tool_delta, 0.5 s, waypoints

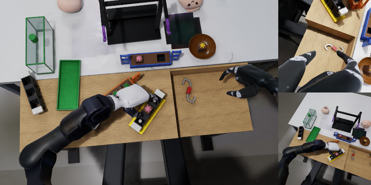R 280 843 221, -55 81 -18, -42 -8 91, 42, tips -3 91 169, -5 151 186, -15 93 120, -33 96 122, -55 97 120. L 30 926 162, 36 86 -36, 77 -6 64, 65, tips -2 98 161, -2 185 164, 8 104 106, 27 105 107, 46 109 109. Camera 1014, 0 97 23, 100 0 0

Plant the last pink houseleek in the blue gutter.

R500500500500500500506t500501500i500500500m500500500 L501501502500500500505t500500500i500499500
